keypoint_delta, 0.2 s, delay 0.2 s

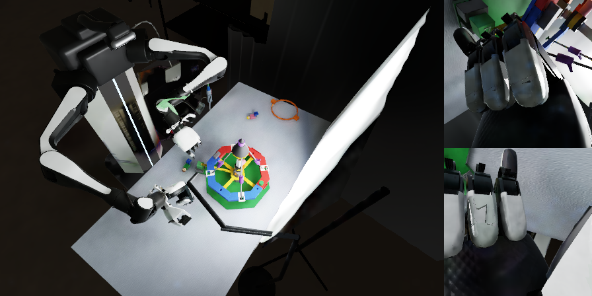R -146 942 300, 4 95 -30, -25 -28 -92, 90, tips 35 125 70, 36 9 77, 23 74 8, 39 72 -5, 53 72 -17. L -162 944 597, -29 94 -18, 73 10 -68, 56, tips 28 -113 74, 30 -32 77, 20 -74 9, 32 -73 -5, 47 -73 -20. Camera 1024, 0 84 54, 100 0 0

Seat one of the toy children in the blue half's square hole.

R500500500501501505498499496t500499500i500501500 L494512502502500497494498506t500500500i500500500r500500500
